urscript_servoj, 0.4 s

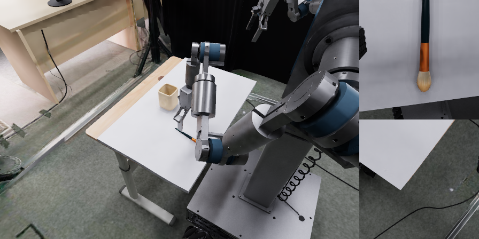R joints 144 -47 -95 -118 72 141 3, 338 -409 300, 23 3 -97, 59 -80 11, 93. L joints -112 -99 147 -99 -14 115 -53, 394 118 118, 5 -2 -100, -18 -98 1, 92. Camera 87 703 856, 35 -58 -73, -86 -51 0
servoj([2.5062, -0.8160, -1.6574, -2.0538, 1.2550, 2.4603, 0.0449]) # right
rq_move(2) # right
servoj([-1.9625, -1.7288, 2.5646, -1.7239, -0.2386, 2.0085, -0.9196]) # left
rq_move(3) # left

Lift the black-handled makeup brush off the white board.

servoj([2.5131, -0.8221, -1.6613, -2.0516, 1.2533, 2.4630, 0.0477]) # right
servoj([-1.9477, -1.7213, 2.5723, -1.7261, -0.2219, 1.9928, -0.9230]) # left
rq_move(102) # left
